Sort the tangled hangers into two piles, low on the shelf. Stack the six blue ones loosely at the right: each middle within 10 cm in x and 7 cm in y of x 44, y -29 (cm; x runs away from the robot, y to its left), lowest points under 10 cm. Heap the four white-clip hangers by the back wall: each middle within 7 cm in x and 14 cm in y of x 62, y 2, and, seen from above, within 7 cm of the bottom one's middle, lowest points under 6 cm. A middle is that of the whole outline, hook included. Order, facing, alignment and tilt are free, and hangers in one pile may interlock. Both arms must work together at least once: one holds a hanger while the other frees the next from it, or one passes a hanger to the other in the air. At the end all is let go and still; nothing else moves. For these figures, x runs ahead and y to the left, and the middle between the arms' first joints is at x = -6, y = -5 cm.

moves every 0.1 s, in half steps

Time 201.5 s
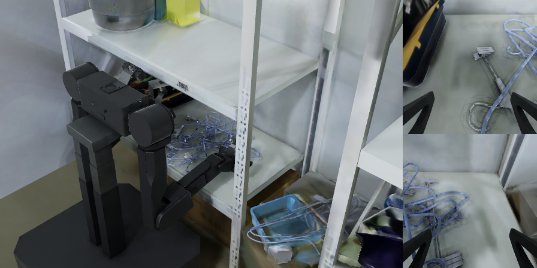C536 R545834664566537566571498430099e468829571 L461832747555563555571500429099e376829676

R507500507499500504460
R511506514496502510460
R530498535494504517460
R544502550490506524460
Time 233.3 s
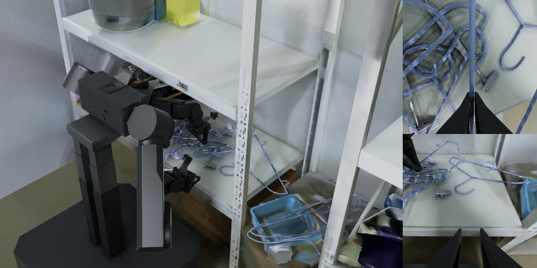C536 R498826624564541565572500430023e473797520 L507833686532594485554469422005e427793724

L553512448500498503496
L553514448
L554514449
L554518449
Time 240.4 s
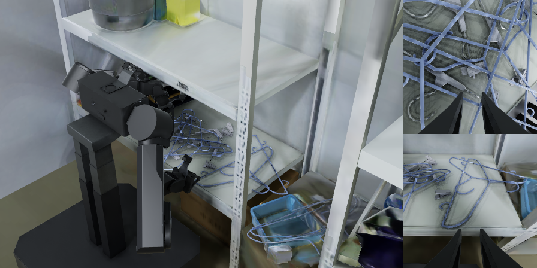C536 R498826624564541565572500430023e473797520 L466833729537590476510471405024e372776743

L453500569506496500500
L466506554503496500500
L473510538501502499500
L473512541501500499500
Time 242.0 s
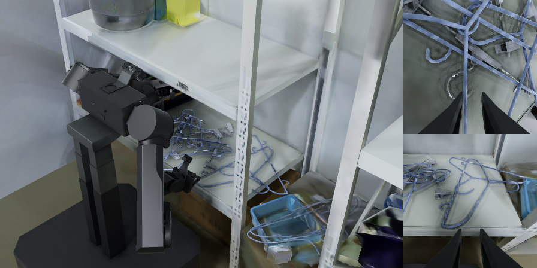C536 R498826624564541565572500430023e473797520 L455839742537590477507472404024e363773742

L500496511
L500498508
L499500504
L499500504
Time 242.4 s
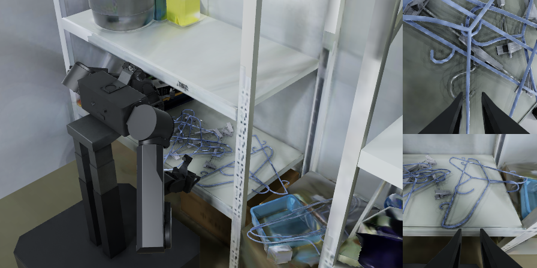C536 R498826624564541565572500430023e473797520 L455839743538590478508473404024e363773742

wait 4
L499514499
L497530497500502500500
L493542496
L499544493
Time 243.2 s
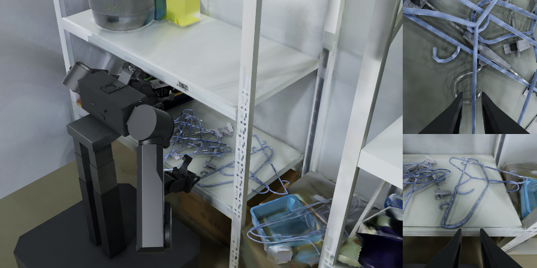C536 R498826624564541565572500430023e473797520 L455843744539590479508474404024e364774742

L499532490
L499516490
L500504494
L500504494
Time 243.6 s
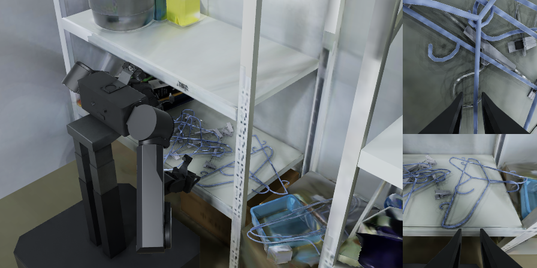C536 R498826624564541565572500430023e473797520 L455846743538590478508474404024e364776741

L500504494499502499477
L500504494499502499477
L497504497499500501490
L497504497
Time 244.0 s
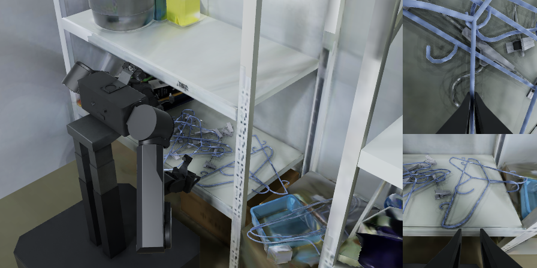C536 R498826624564541565572500430023e473797520 L455846743539589478507473404005e364775741

L499504496
L499504496
L499484499
L499468499
L503450500
L506440500
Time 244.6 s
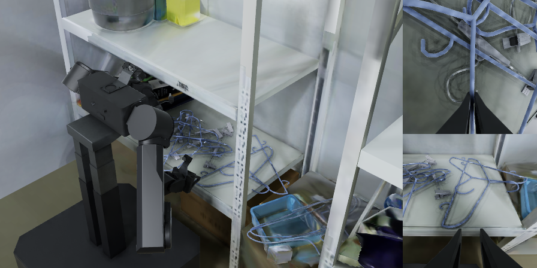C536 R498826624564541565572500430023e473797520 L453844741536590476508471405005e364775741

L511448503504502493496
L516460504504502493496
L513472501503502494496
L514472503501502493496
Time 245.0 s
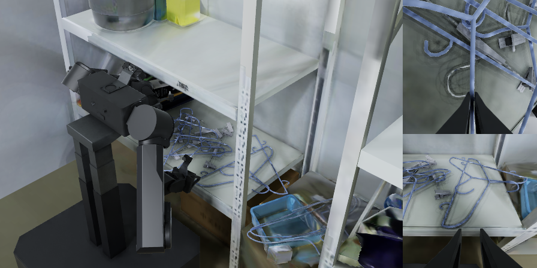C536 R498826624564541565572500430023e473797520 L453842741535590476508471405005e363773742

L514472503503502492496
L514474506504502493496
L510478504
L504488504
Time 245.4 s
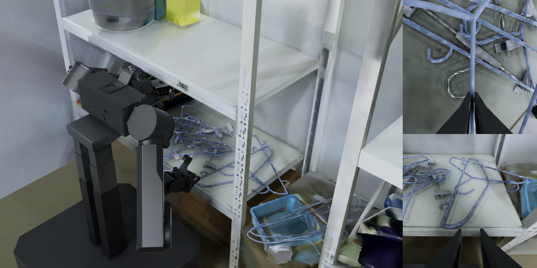C536 R498826624564541565572500430023e473797520 L455839742538590477507472404005e363773742

L500494500
hold
hold
hold
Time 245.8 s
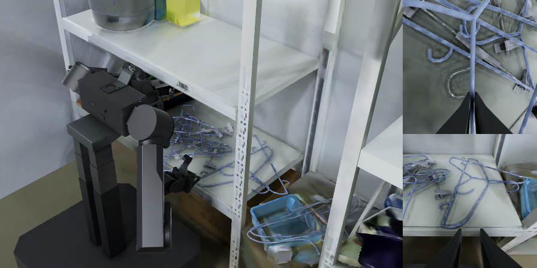C536 R498826624564541565572500430023e473797520 L455839742538590477507472404005e363773742

hold
L510500493500498500496
L520502486500496500496
L543500466500496500496
L561500448499494499496
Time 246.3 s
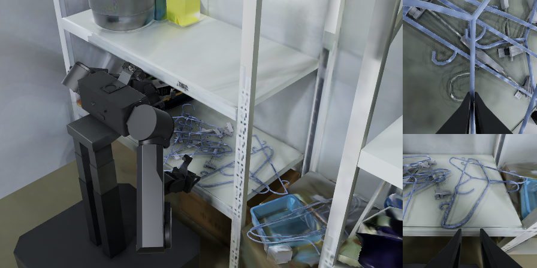C536 R498826624564541565572500430023e473797520 L458839741538591481513474404005e365774742

L562496441497498497496
L558498442499500499496
L558500451500494500496
L565500441497496500496
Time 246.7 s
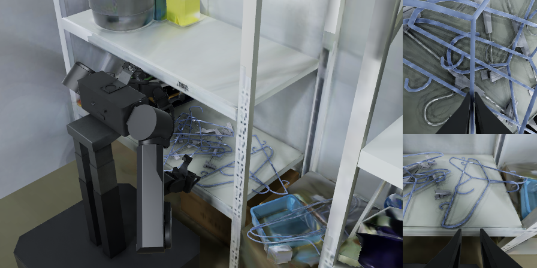C536 R498826624564541565572500430023e473797520 L469838733539591484519475405005e373780741

L547500448
L544502454499500499496e541534487
L548506458500492503496e548538483
L564502439496492499496
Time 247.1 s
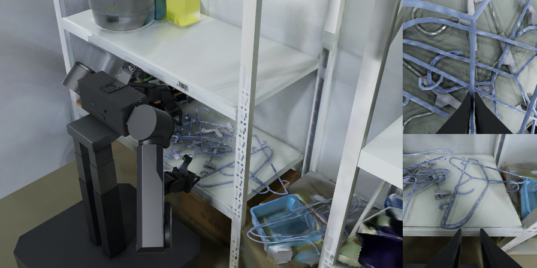C536 R498826624564541565572500430023e473797520 L479837727540591487524476406005e382785740

L547504442
L538506451496500501496
L541512456500492506496
L557512441499494504496
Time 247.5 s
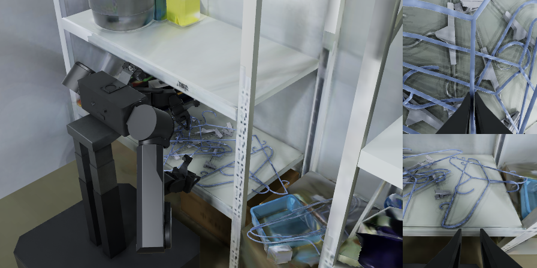C536 R498826624564541565572500430023e473797520 L488838718540591488529476407005e392790737

L547506445
L540506461500496500496
L537512469501488504496
L551512444499492504496
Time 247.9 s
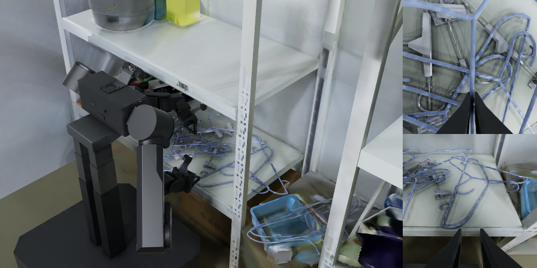C536 R498826624564541565572500430023e473797520 L496837710541591491534476409005e402794733

L544506448
L537508455500498503496
L534514463503490506496
L547514442500492506496
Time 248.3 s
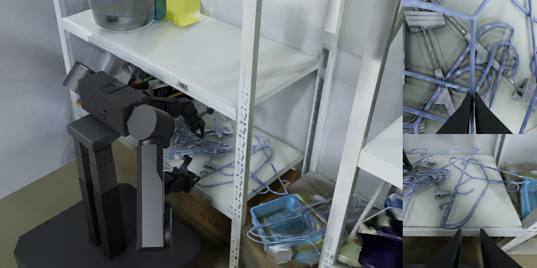C536 R498826624564541565572500430023e473797520 L504837702541591493539476411005e412796728

L538508445
L534508455500496503496
L534514463501488504496
L545514444500492506496
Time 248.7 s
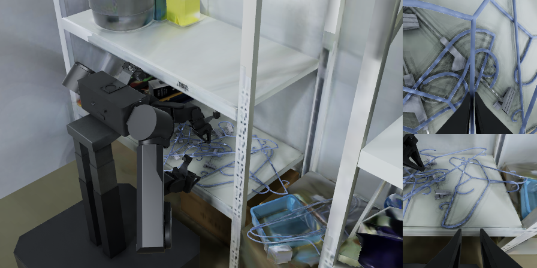C536 R498826624564541565572500430023e473797520 L511837693541591495544476413005e422798722

L537506444
L534508455500496503496
L536514465503488506496
L544516448503490506496
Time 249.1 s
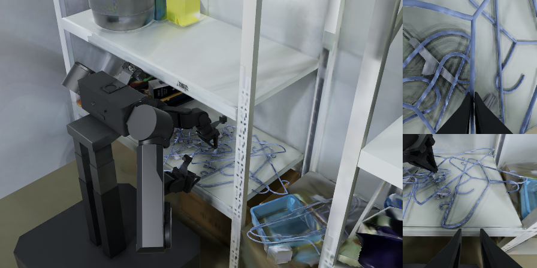C536 R498826624564541565572500430023e473797520 L518838684540592497548476416005e432799715

L537506446
L531514458500498503496
L527528476503490506496
L527532473503490506496
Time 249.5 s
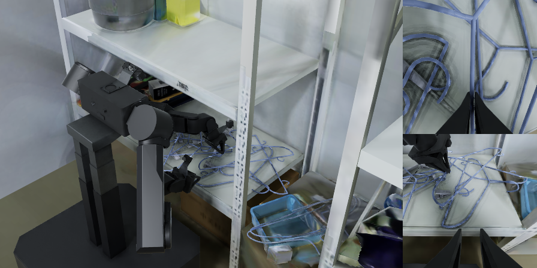C536 R498826624564541565572500430023e473797520 L526838677540591499551477417005e440799707

L519522462
L507528476
L500542489501498507496
L496548490500496508496
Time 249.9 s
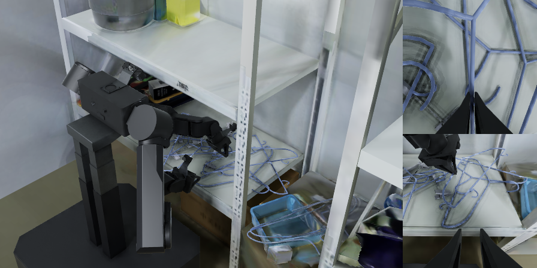C536 R498826624564541565572500430023e473797520 L529840674541591501552477418005e443799703

L496542487499498507496
L500532480
L499526484
L494528489
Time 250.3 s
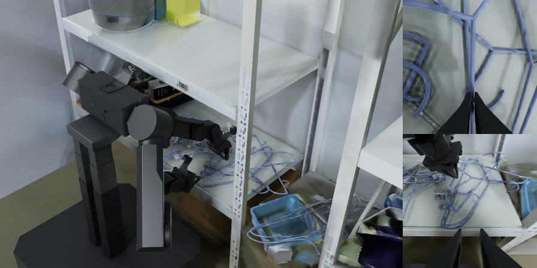C536 R498826624564541565572500430023e473797520 L529843673540592501552478418005e443800701

L493530490
L493532490
L494526491e503500494
L496520490e506498497
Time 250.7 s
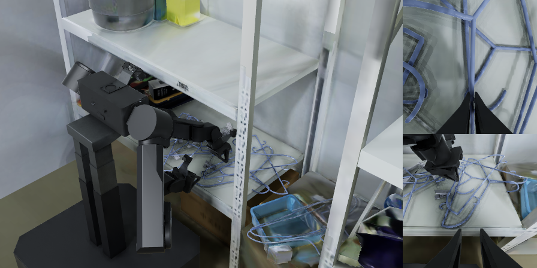C536 R498826624564541565572500430023e473797520 L529846672540592499552477418005e443801701

L496514496
L496512496
L496512496
L497512497
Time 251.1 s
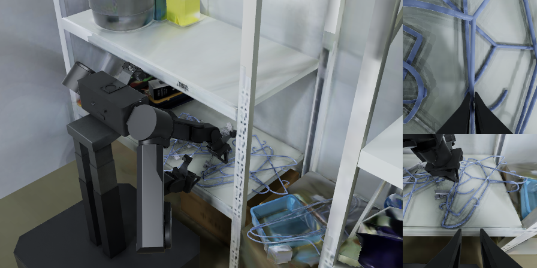C536 R498826624564541565572500430023e473797520 L528847672539592500553477418005e443801701

L497510497
L499504496
L500502494
L501502496
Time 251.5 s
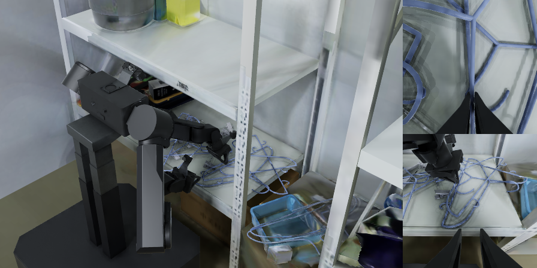C536 R498826624564541565572500430023e473797520 L528848671538592500553478418005e443801700

hold
hold
hold
hold
L500500500500500500520
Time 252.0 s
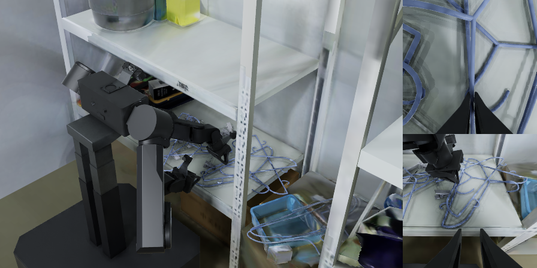C536 R498826624564541565572500430023e473797520 L528848671538592500553478418007e443801700

L500500500500500500520
L500500500500500500516
hold
hold
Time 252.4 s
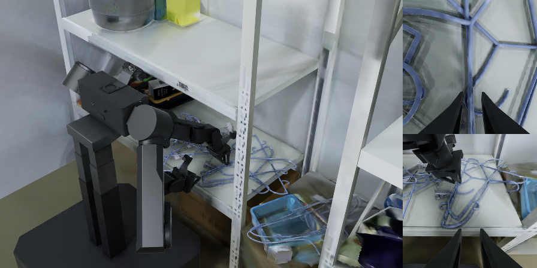C536 R498826624564541565572500430023e473797520 L528848671538592500553478418024e443801700

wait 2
L499488501
L497476503
L491448511500500497500
L487422518500498494500
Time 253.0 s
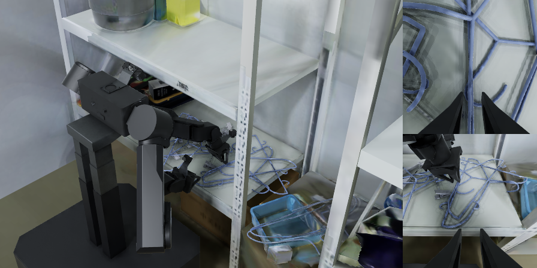C536 R498826624564541565572500430023e473797520 L526844671536593499555478420024e443800702

L469430531497494492500
L450454538493488493500
L449472534492488494500
L448482527490488493500
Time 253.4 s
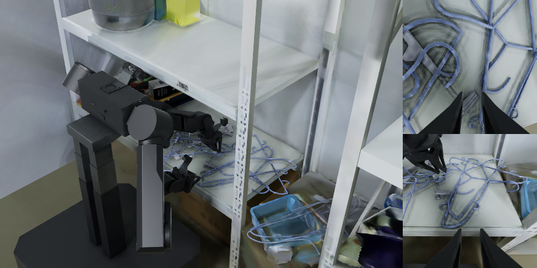C536 R498826624564541565572500430023e473797520 L518836679538592499561474426024e437799710

L438488522486484494500
L429492528484482496500
L452492522490490496500
L456488521492490494500
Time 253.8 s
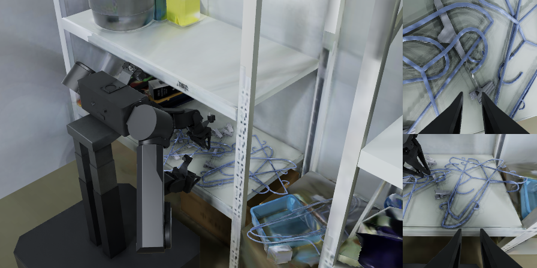C536 R498826624564541565572500430023e473797520 L507836684539592496569468435024e426804714

L445488527489484494500
L431490529486482494500
L448496527492488497500
L453490521490488496500
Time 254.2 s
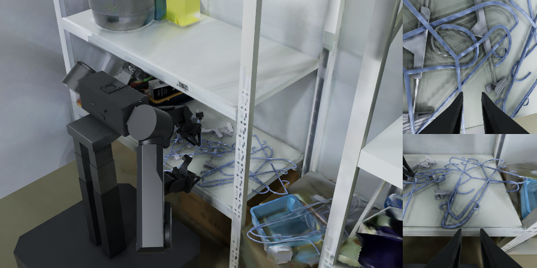C536 R498826624564541565572500430023e473797520 L497836690540591494575463445024e414807716

L445486524489484494500
L431490527486482494500
L446496525492488497500e438518497
L452490522492488497500
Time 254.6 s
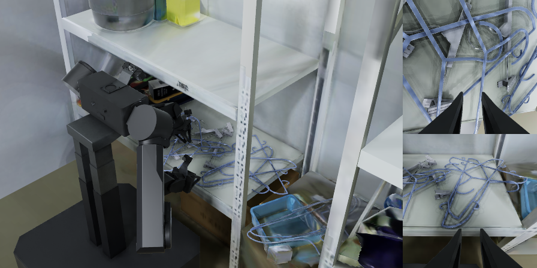C536 R498826624564541565572500430023e473797520 L486836695542590492580459457024e403811716

L446486525487484496500
L436488529487484496500
L446494528493486496500
L463498517494490494500
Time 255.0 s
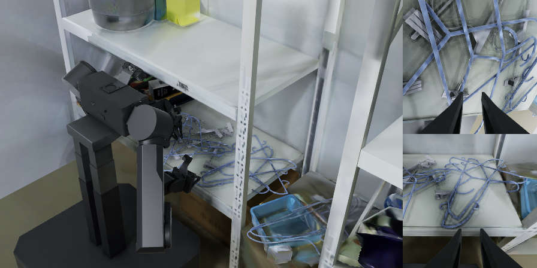C536 R498826624564541565572500430023e473797520 L477836699544589489584455468024e392813715

L467502513493492496500
L467506513494492497500
L470502515497492497500
L476500513497494497500
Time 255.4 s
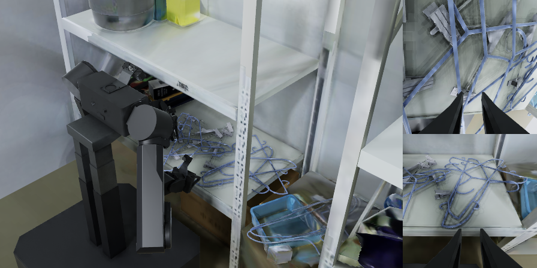C536 R498826624564541565572500430023e473797520 L472838701545588487585453475024e386816712

L482498510499496499500
L486502508
L489504506
L487510504499498499500
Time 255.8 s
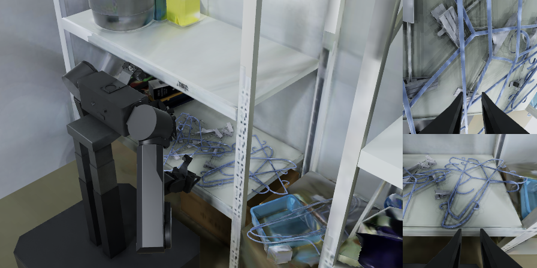C536 R498826624564541565572500430023e473797520 L471839702546588487584452475024e384817710

L487512504
L490506507
L493502504
L494500506
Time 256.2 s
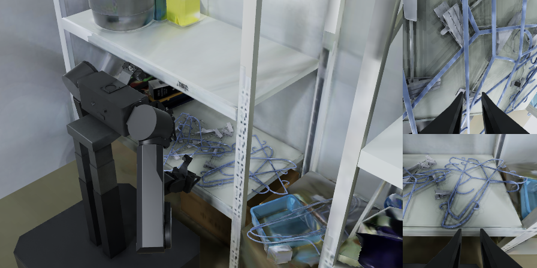C536 R498826624564541565572500430023e473797520 L470840702546588487584452476024e382817709

L496500504
L496500504
L496500504
L494502503
L497500503
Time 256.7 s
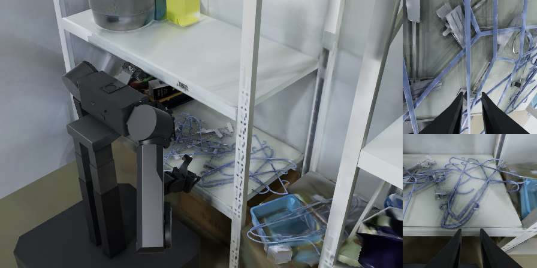C536 R498826624564541565572500430023e473797520 L470840702546588487584452476024e382817709

hold
hold
hold
L507514501
L513528504500498500500
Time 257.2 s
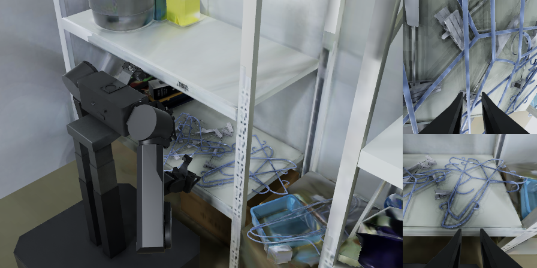C536 R498826624564541565572500430023e473797520 L470840703547587489584452475024e381818708

L511544500497496503500
L516548493
L510532493
L501516496e503510480
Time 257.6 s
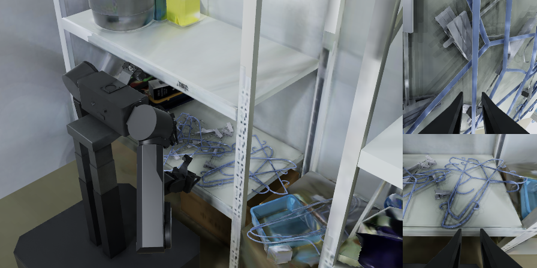C536 R498826624564541565572500430023e473797520 L472847704546588489585452476024e381820704

L501506496e501508484
L504506493
L503506494497498500477
L501506496497498500477
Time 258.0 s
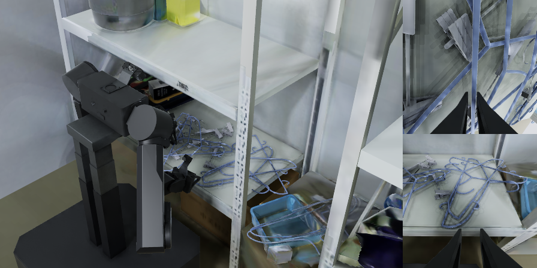C536 R498826624564541565572500430023e473797520 L472847704547588489585452477008e382821703

L501506493497500500490
L500504497499500501495
L500506497499500501495
L500504497500500500495
L499486499
L497466497
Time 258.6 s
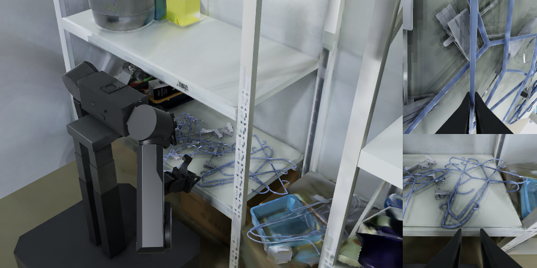C536 R498826624564541565572500430023e473797520 L472847703546588488585452479006e382821703

L503446500
L508434503504504496495
L511442514509504492495
L510462513510504490496
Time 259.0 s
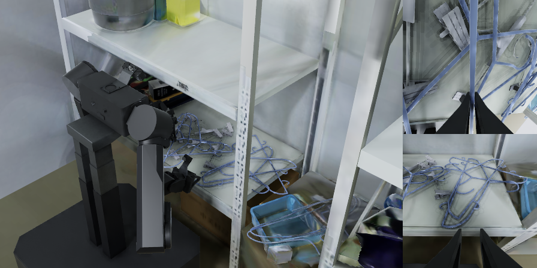C536 R498826624564541565572500430023e473797520 L472841702545588486586453480006e385818708

L504478504506502494496
L504480504504502496496
L504480504506504494496
L503482503506502494496
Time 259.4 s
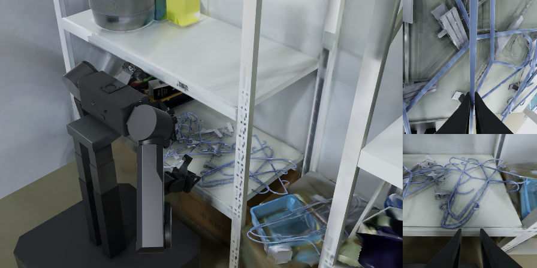C536 R498826624564541565572500430023e473797520 L472840702546588487585453479006e385818708

L500486503
L501492501
L500496503
L501496501
L501496501
L501496501
L503498503
hold
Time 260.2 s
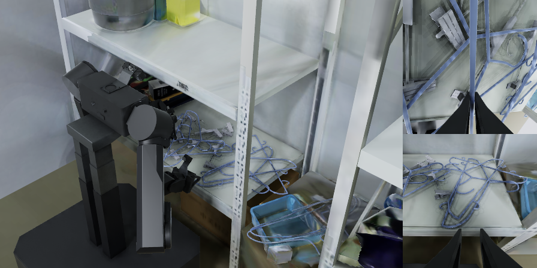C536 R498826624564541565572500430023e473797520 L472838702547588488585452478006e385818708

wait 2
L511500494499504501496
L523500489499508501496
L544502476499516501496
L557510466497520503496
